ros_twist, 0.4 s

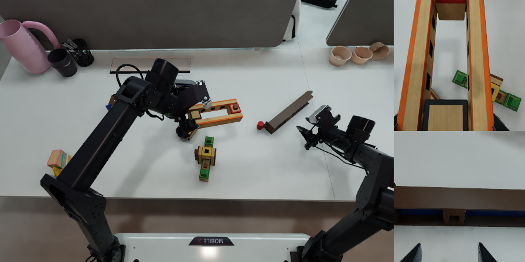R 435 -348 70, 69 55 -47, 64 -76 6, 49. L 371 44 242, 20 -52 -83, -96 -26 -7, 67. Camera 2 7 865, 46 4 -89, 1 -100 -4

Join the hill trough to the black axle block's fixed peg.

right_twist: {linear: {x: 0.031, y: 0.010, z: -0.027}, angular: {x: 0.04, y: 0.03, z: -0.01}}
right_gripper: {position: 0.049}
left_twist: {linear: {x: 0.000, y: 0.000, z: 0.000}, angular: {x: 0.00, y: 0.00, z: 0.00}}
left_gripper: {position: 0.026}
